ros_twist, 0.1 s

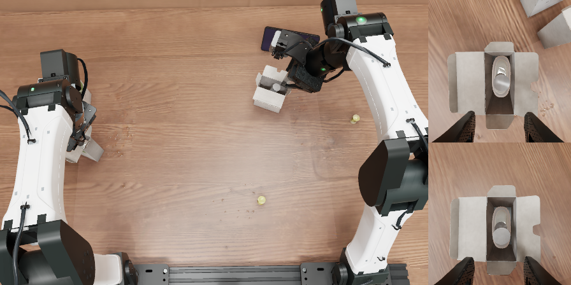R 437 -130 167, 15 43 -89, 93 -37 -2, 37. L 312 352 168, 14 32 -94, 90 -44 -1, 38. Camera 31 36 905, 32 1 -95, -1 -100 -1

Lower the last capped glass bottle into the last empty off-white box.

right_twist: {linear: {x: 0.003, y: 0.006, z: -0.022}, angular: {x: -0.09, y: 0.05, z: -0.01}}
right_gripper: {position: 0.037}
left_twist: {linear: {x: 0.000, y: 0.000, z: 0.000}, angular: {x: 0.00, y: 0.00, z: 0.00}}
left_gripper: {position: 0.037}
